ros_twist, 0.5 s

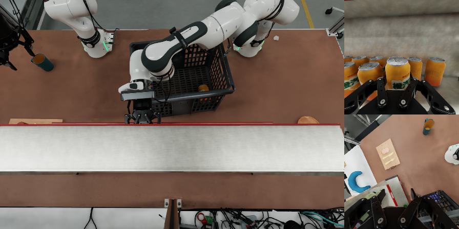R 441 -546 485, 24 -6 -97, -89 38 -24, 81. L 705 -104 369, 99 7 -15, 7 -100 -1, 67. Camera 830 11 1019, -32 -1 -95, 0 100 -1

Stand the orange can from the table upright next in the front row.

right_twist: {linear: {x: 0.000, y: 0.000, z: 0.000}, angular: {x: 0.00, y: 0.00, z: 0.00}}
right_gripper: {position: 0.080}
left_twist: {linear: {x: 0.000, y: 0.002, z: -0.028}, angular: {x: 0.00, y: 0.07, z: 0.00}}
left_gripper: {position: 0.026}
